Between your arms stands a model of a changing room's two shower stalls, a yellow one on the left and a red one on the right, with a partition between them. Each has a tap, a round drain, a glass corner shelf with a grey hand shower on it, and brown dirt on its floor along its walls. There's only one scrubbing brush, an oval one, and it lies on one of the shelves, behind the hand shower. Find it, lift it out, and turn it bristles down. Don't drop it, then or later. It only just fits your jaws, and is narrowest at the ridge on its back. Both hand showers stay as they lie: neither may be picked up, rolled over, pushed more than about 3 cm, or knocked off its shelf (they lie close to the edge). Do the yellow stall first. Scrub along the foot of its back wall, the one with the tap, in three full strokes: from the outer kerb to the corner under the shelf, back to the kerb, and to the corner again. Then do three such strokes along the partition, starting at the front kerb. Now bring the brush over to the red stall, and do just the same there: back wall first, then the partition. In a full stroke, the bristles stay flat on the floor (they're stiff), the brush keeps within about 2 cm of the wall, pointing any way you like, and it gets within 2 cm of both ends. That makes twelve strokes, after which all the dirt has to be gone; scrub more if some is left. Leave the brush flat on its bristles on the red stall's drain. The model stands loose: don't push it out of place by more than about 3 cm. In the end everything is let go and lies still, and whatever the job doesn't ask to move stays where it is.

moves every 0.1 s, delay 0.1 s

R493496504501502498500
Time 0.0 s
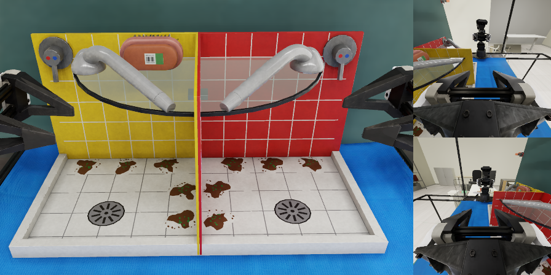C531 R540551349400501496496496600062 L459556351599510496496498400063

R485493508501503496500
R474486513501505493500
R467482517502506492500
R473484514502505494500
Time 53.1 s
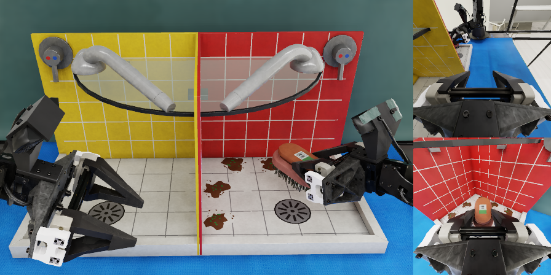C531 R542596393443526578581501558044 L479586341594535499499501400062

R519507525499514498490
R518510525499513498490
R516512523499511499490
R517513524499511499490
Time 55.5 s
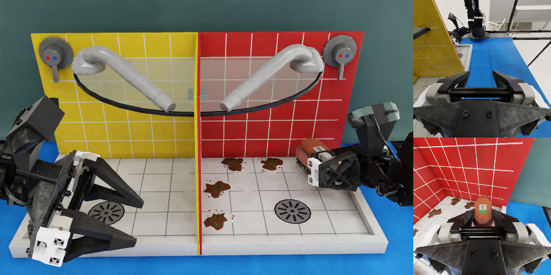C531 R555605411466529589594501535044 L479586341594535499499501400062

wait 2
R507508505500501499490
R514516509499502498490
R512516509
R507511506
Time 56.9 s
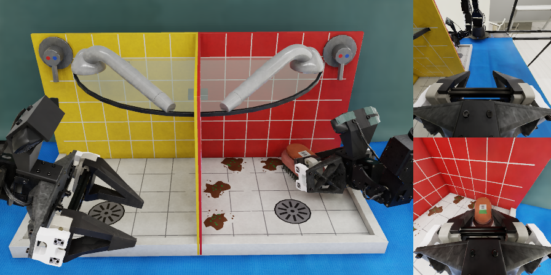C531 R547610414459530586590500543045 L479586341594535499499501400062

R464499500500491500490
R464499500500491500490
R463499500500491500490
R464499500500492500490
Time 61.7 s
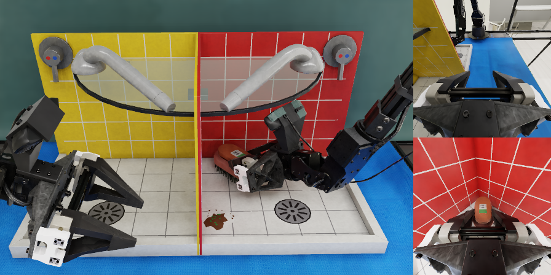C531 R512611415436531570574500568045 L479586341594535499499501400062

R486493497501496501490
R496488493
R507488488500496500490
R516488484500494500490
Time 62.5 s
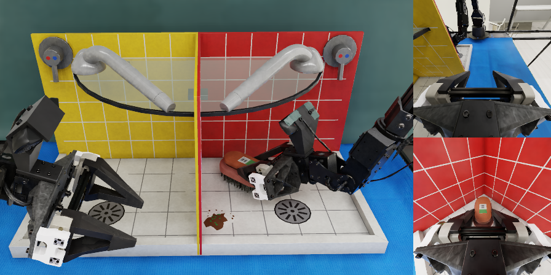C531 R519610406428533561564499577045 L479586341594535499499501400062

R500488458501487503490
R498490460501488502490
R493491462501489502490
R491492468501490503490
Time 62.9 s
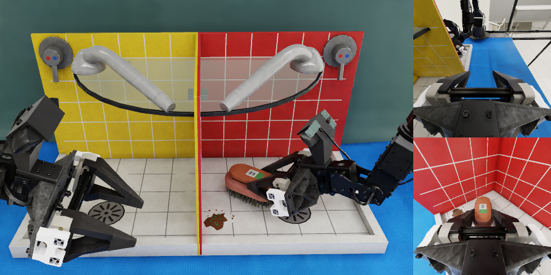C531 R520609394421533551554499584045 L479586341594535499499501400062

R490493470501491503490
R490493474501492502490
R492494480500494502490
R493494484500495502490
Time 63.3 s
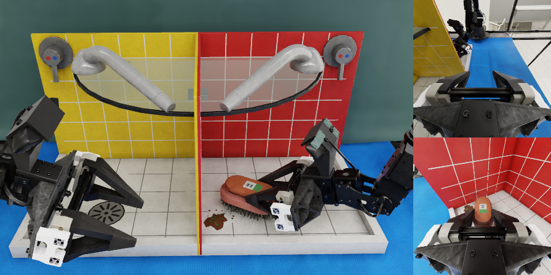C531 R518609386416532544546499589045 L479586341594535499499501400062

R493495486500496502490
R492495487500496502490
R492495487500496502490
R491496488500496501490
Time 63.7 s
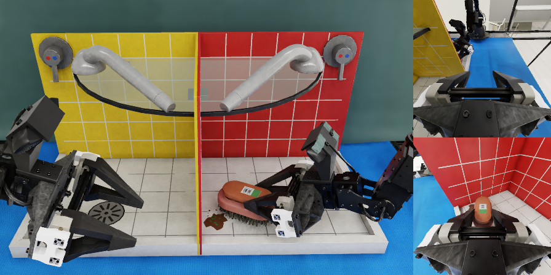C531 R517609383415532541544500590045 L479586341594535499499501400062

R491495488501496502490
R491496489501496501490
R491495491501497502490
R493495494
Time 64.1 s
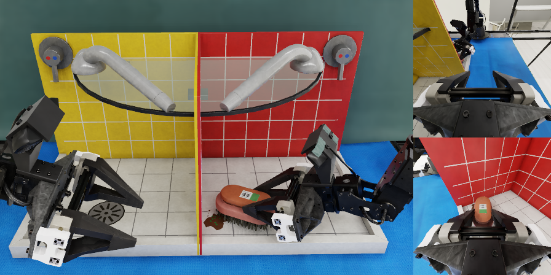C531 R516609381414532539541500591045 L479586341594535499499501400062

R494496495
R494495495
R494495496
R494495496
R495496496
R497497498
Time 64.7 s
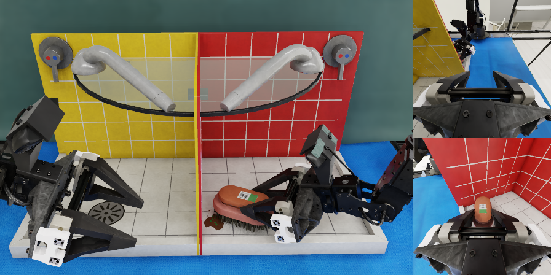C531 R515609380413531538540500592045 L479586341594535499499501400062

R498498499
hold
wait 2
R498503498
R495507496500501500490
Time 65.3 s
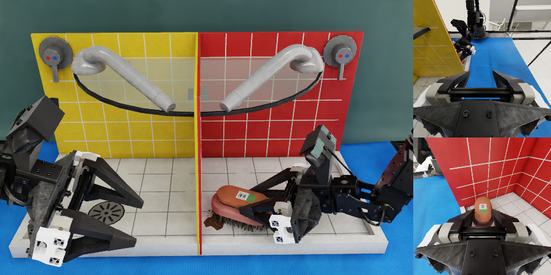C531 R514608379413530538540500592045 L479586341594535499499501400062

R495510495
R496510496
R498507505500502499490
R500505512500504499490
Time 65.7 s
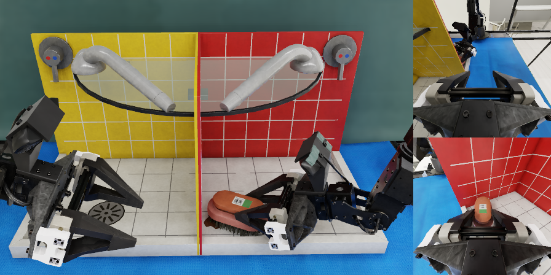C531 R512611378413530539540499591045 L479586341594535499499501400062

R500503523500507499490
R501503534500510499490
R501503541499512499490
R501503543499512499490
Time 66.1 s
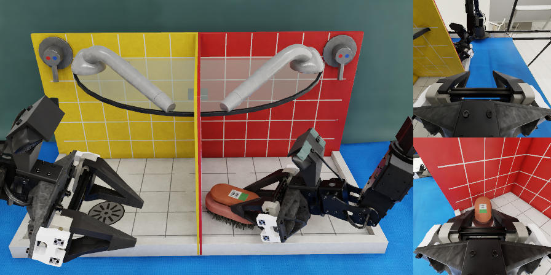C531 R512611386416530546548499588045 L479586341594535499499501400062

R500503542499512499490
R500502542500512500490
R500502542500512500490
R500502542500511499490
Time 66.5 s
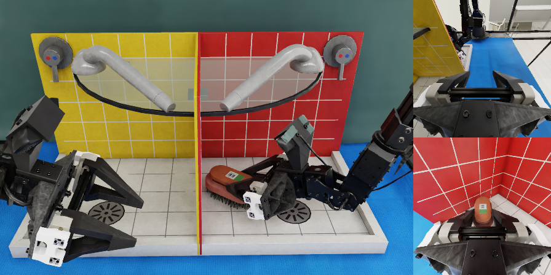C531 R511611400423530557559499581045 L479586341594535499499501400062

R501503543499511499490
R501502544499512500490
R501502538499510500490
R501502530499508500490
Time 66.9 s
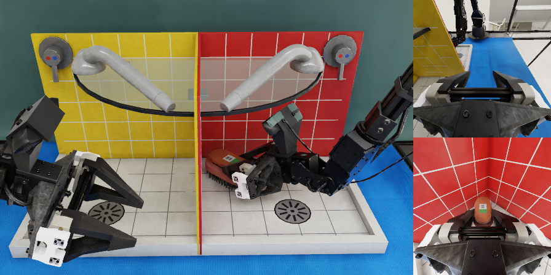C531 R511611413431530566569500573045 L479586341594535499499501400062

R501502510500503499490
R501503493500498499490
R501503475499493499490
R502503461499490499490
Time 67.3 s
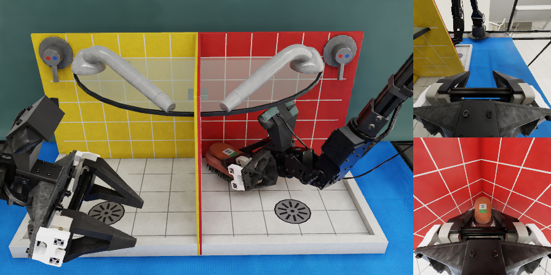C531 R511611415431530567570499572045 L479586341594535499499501400062

R502503464499491499490
R503503462499490499490
R505504459499489499490
R505503466499491499490
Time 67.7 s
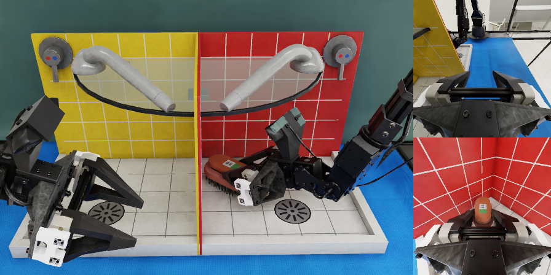C531 R511611403424529559561499579045 L479586341594535499499501400062

R505503463499491499490
R506503460499490499490
R504503467499491499490
R504503465499491499490
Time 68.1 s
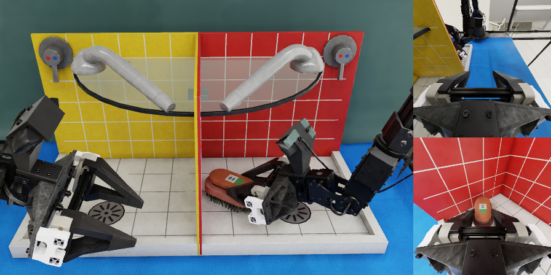C531 R511611391418529550552499585045 L479586341594535499499501400062

R506504462499490498490
R505503467499491499490
R505503471499492499490
R505502476499494499490
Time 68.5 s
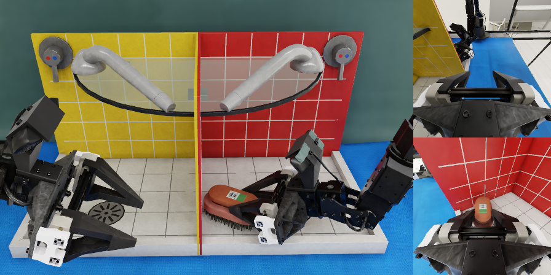C531 R511611381414529542544499590044 L479586341594535499499501400062

R506502489499498498490
R506502503499501498490
R505502522499506499490
R505502535499509499490
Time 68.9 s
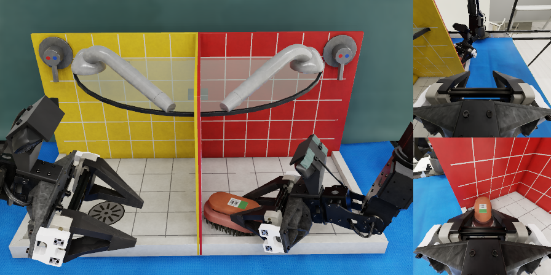C531 R511611379413530540542500591044 L479586341594535499499501400062

R503502545499512499490
R502502545500512499490
R500503543500512499490
R500502542500511499490
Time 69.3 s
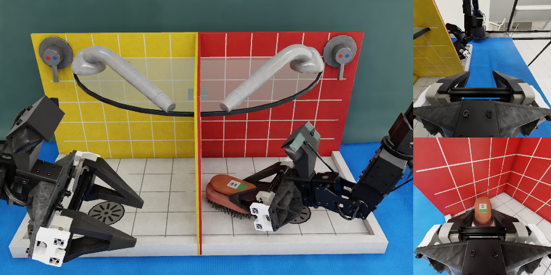C531 R511611393420530552554499584044 L479586341594535499499501400062

R500502543499511499490
R501502544499512499490
R500502544499512500490
R500502543500512500490
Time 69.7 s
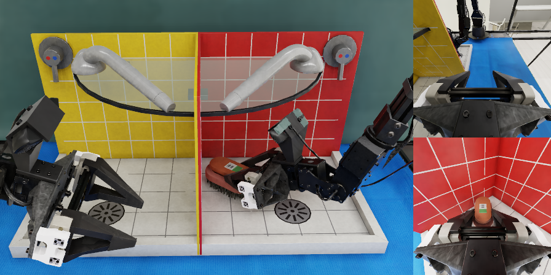C531 R511611407427530561564500577044 L479586341594535499499501400062

R500501536500510500490
R501501530499508500490
R504497515499504500490
R508491504
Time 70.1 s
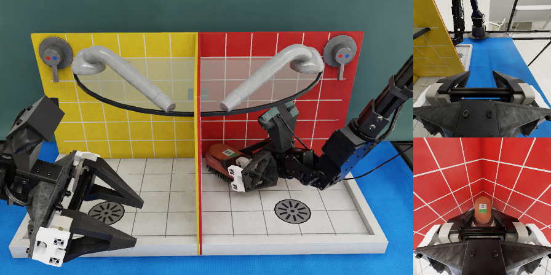C531 R511611416433530568571500570044 L479586341594535499499501400062

R513490491500502500490
R517491482
R522493472500502500490
R524494466500502500490
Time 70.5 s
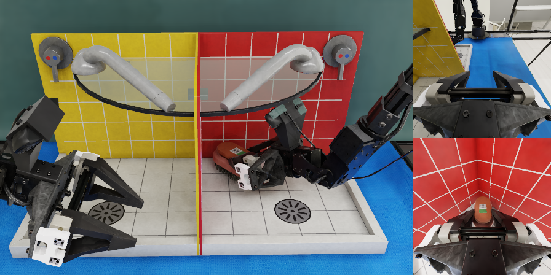C531 R516609412435531569573499568044 L479586341594535499499501400062

R524494469
R526495471500503501490
R529495471500504501490
R528496473500504500490
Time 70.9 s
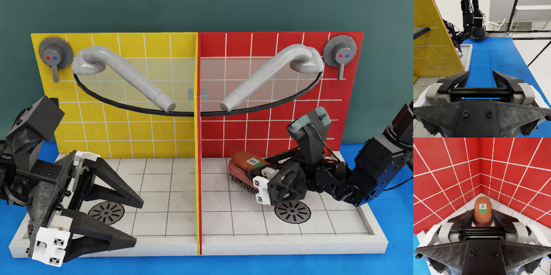C531 R524608401437531572575499566044 L479586341594535499499501400062

R528498472500504500490
R529499474500504500490
R527499476500503500490
R521499483
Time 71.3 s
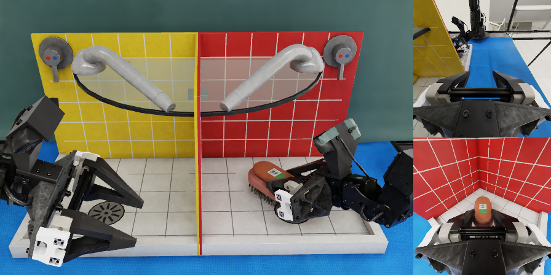C531 R532607391440530574578499563044 L479586341594535499499501400062

R518501488500503500490
R517503490
R515503490
R513504491500501499490
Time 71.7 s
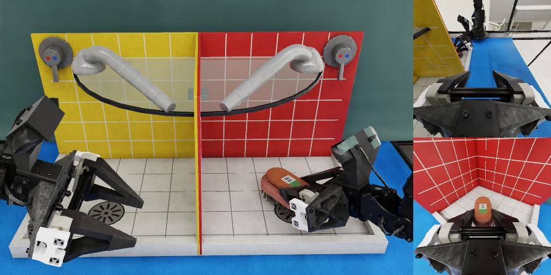C531 R536607387442530575579500561044 L479586341594535499499501400062

R511504494
R509507497
R507510500
R506512501
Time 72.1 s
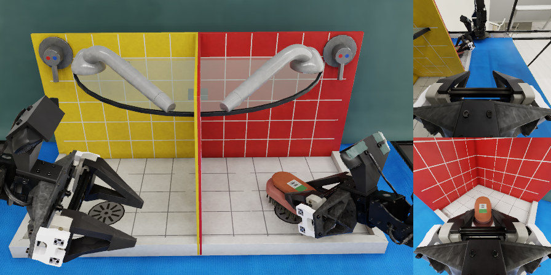C531 R538608386442530576580501561044 L479586341594535499499501400062

R505512501
R504509500
R504506500
R504504500
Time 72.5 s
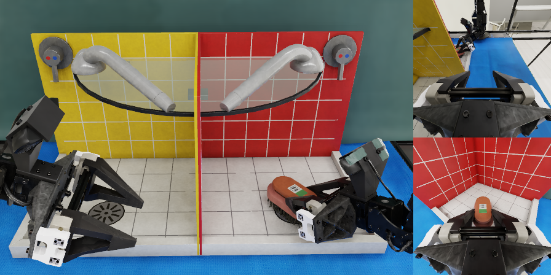C531 R538610386442530576580500560044 L479586341594535499499501400062

R504503501
R503503500
R504503500
R502502500
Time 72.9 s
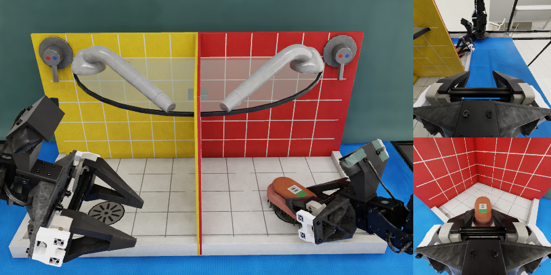C531 R538611386442530576580500561044 L479586341594535499499501400062

R502501501
hold
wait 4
R501501501500501500519
R501501500500501500519
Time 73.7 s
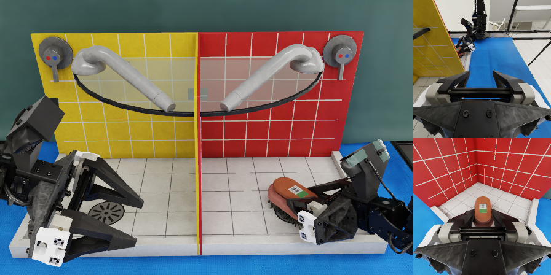C531 R539611386442530576579500561045 L479586341594535499499501400062

R501501500500501500516
hold
hold
R498499499
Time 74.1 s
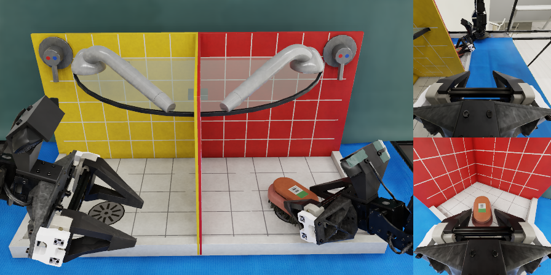C531 R539611386443530576580500560061 L479586341594535499499501400062

hold
R501491498
R502482497
R504470493
R506464490
R507467488
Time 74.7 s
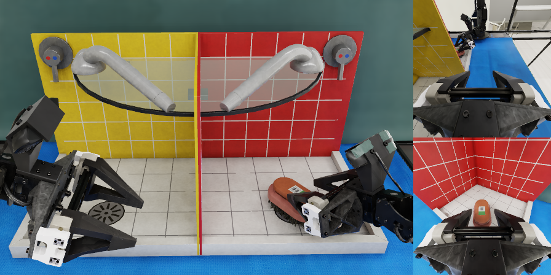C531 R541603384443530577580498560061 L479586341594535499499501400062

R508472488
R505484493
R502493497
R500498500
